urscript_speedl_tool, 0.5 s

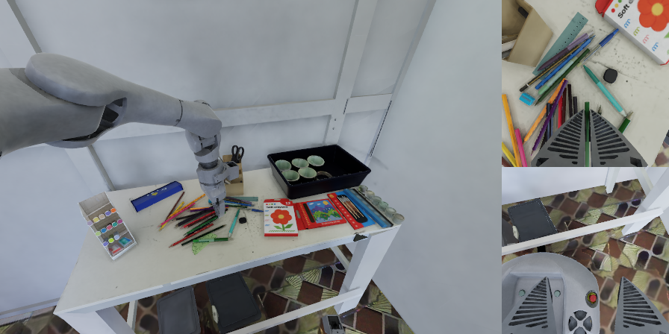R 235 926 190, -2 96 26, 100 2 2, 119. L -122 598 519, 3 100 2, 60 0 -80, 5. Base. Camera 647, 0 59 81, 100 1 0

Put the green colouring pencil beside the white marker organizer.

speedl(in_tool([0.000, 0.000, 0.000, 0.00, 0.00, 0.00]), a=5) # right
rq_move(2) # right
speedl(in_tool([-0.161, -0.064, -0.012, 0.07, -0.11, 0.24]), a=5) # left
rq_move(253) # left
set_base([0.000, 0.000, 0.000])
